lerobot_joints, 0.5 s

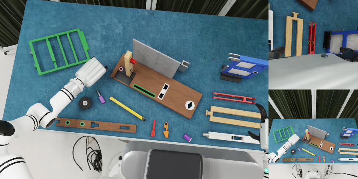R joints 4 -65 2 -92 -88 88 -3, 335 -416 195, 51 30 -81, 84 2 54, 103, tips -7 43 132, -7 162 139, -15 90 84, -33 89 79, -52 94 76. L joints -43 -87 -6 -68 87 48 23, 483 197 74, 28 -5 -96, 72 -65 25, 14, tips -7 74 133, -5 113 140, 6 84 87, 23 85 82, 42 91 79. Camera 202 15 1118, 21 2 -98, 10 -99 0
{"right_j1.pos": 3.6, "right_j2.pos": -64.7, "right_j3.pos": 2.1, "right_j4.pos": -92.4, "right_j5.pos": -88.4, "right_j6.pos": 87.9, "right_j7.pos": -3.4, "right_grip.pos": 100, "right_thumb_x.pos": -6.7, "right_thumb_y.pos": 43.1, "right_thumb_z.pos": 132.4, "right_index_x.pos": -7.5, "right_index_y.pos": 161.8, "right_index_z.pos": 138.6, "right_middle_x.pos": -14.6, "right_middle_y.pos": 89.6, "right_middle_z.pos": 84.1, "right_ring_x.pos": -32.6, "right_ring_y.pos": 89.0, "right_ring_z.pos": 79.3, "right_little_x.pos": -51.7, "right_little_y.pos": 94.3, "right_little_z.pos": 76.4, "left_j1.pos": -43.1, "left_j2.pos": -87.4, "left_j3.pos": -5.5, "left_j4.pos": -67.6, "left_j5.pos": 87.5, "left_j6.pos": 48.5, "left_j7.pos": 22.6, "left_grip.pos": 14, "left_thumb_x.pos": -7.1, "left_thumb_y.pos": 73.9, "left_thumb_z.pos": 133.2, "left_index_x.pos": -5.0, "left_index_y.pos": 112.8, "left_index_z.pos": 139.6, "left_middle_x.pos": 5.5, "left_middle_y.pos": 83.8, "left_middle_z.pos": 86.6, "left_ring_x.pos": 23.4, "left_ring_y.pos": 85.1, "left_ring_z.pos": 81.9, "left_little_x.pos": 41.8, "left_little_y.pos": 91.1, "left_little_z.pos": 78.9}

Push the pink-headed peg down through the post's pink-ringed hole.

{"right_j1.pos": 3.6, "right_j2.pos": -64.7, "right_j3.pos": 2.1, "right_j4.pos": -92.4, "right_j5.pos": -88.4, "right_j6.pos": 87.9, "right_j7.pos": -3.4, "right_grip.pos": 99, "right_thumb_x.pos": -6.7, "right_thumb_y.pos": 43.0, "right_thumb_z.pos": 132.3, "right_index_x.pos": -7.5, "right_index_y.pos": 161.8, "right_index_z.pos": 138.6, "right_middle_x.pos": -14.6, "right_middle_y.pos": 89.6, "right_middle_z.pos": 84.1, "right_ring_x.pos": -32.6, "right_ring_y.pos": 89.0, "right_ring_z.pos": 79.3, "right_little_x.pos": -51.7, "right_little_y.pos": 94.3, "right_little_z.pos": 76.4, "left_j1.pos": -46.2, "left_j2.pos": -87.4, "left_j3.pos": -8.1, "left_j4.pos": -65.1, "left_j5.pos": 84.3, "left_j6.pos": 44.0, "left_j7.pos": 2.8, "left_grip.pos": 0, "left_thumb_x.pos": -7.1, "left_thumb_y.pos": 73.8, "left_thumb_z.pos": 133.2, "left_index_x.pos": -5.0, "left_index_y.pos": 112.8, "left_index_z.pos": 139.6, "left_middle_x.pos": 5.5, "left_middle_y.pos": 83.8, "left_middle_z.pos": 86.6, "left_ring_x.pos": 23.4, "left_ring_y.pos": 85.1, "left_ring_z.pos": 81.9, "left_little_x.pos": 41.8, "left_little_y.pos": 91.1, "left_little_z.pos": 78.9}
